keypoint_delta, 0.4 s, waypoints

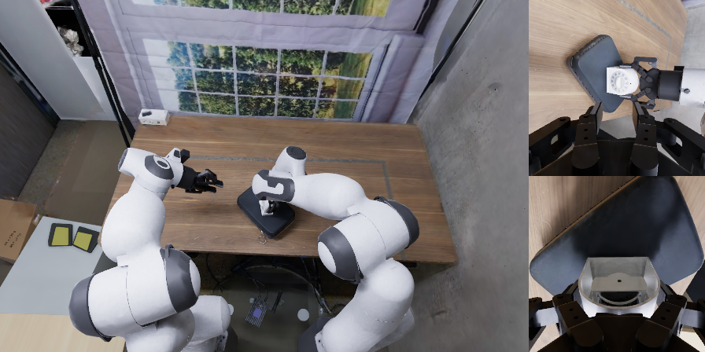R 23 1129 587, -27 96 -5, 15 -1 -99, 77. L -167 969 564, 72 69 12, 68 -73 10, 36. Camera 1251, 1 85 53, 100 -1 0

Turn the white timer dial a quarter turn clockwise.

R497504506502500509505500493 L499503508498503497503497501
